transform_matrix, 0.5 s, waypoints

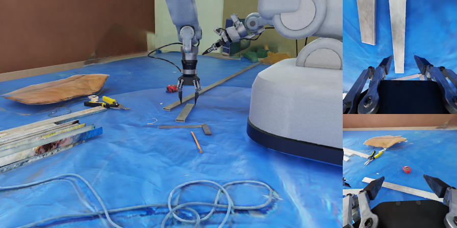R 430 -319 233, 80 23 -55, 27 -96 -1, 101. L 347 16 56, -3 7 -100, -96 -27 1, 61. Camera -178 1051 397, 48 -81 -32, -86 -51 0
right matrix: 0.529 0.272 0.804 0.430 0.141 -0.962 0.233 -0.319 0.837 -0.010 -0.548 0.233; gripper: 0.101
left matrix: 0.266 -0.964 -0.029 0.347 -0.961 -0.267 0.072 0.016 -0.077 0.008 -0.997 0.056; gripper: 0.061

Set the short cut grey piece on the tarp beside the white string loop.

left matrix: 0.270 -0.963 -0.025 0.354 -0.959 -0.271 0.079 0.013 -0.083 0.003 -0.997 0.055; gripper: 0.062
